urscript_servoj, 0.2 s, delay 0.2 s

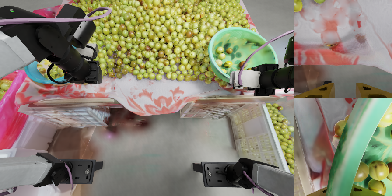R joints -13 78 57 -42 -4 -101, 319 -371 506, 46 -2 -89, 89 0 46, 8. L joints -24 89 80 -69 -6 -23, 298 198 544, 24 2 -97, 1 -100 -1, 18. Camera 54 2 923, 42 1 -91, 2 -100 -1
servoj([-0.2255, 1.3678, 1.0011, -0.7359, -0.0748, -1.7680]) # right
rq_move(234) # right
servoj([-0.4163, 1.5527, 1.3987, -1.1975, -0.1102, -0.4076]) # left
rq_move(206) # left

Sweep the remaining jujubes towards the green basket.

servoj([-0.3840, 1.3852, 1.1210, -0.8519, 0.0012, -1.8414]) # right
rq_move(255) # right
